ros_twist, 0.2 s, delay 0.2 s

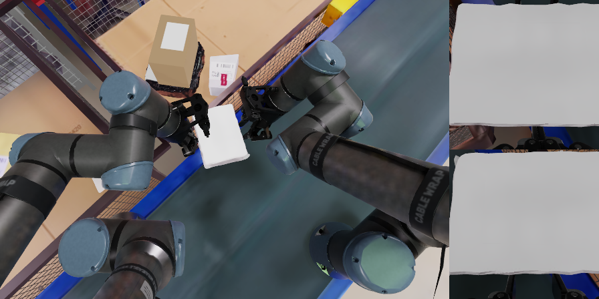R 325 -29 487, -19 48 -86, 95 32 -3, 40. L 281 111 510, 6 -23 -97, -94 -33 2, 0. Camera 75 -1 1147, 27 4 -96, 5 -100 -2

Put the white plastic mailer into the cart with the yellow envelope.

right_twist: {linear: {x: -0.005, y: 0.053, z: -0.001}, angular: {x: 0.04, y: -0.01, z: 0.05}}
right_gripper: {position: 0.039}
left_twist: {linear: {x: -0.010, y: 0.048, z: 0.003}, angular: {x: 0.02, y: 0.00, z: 0.05}}
left_gripper: {position: 0.000}
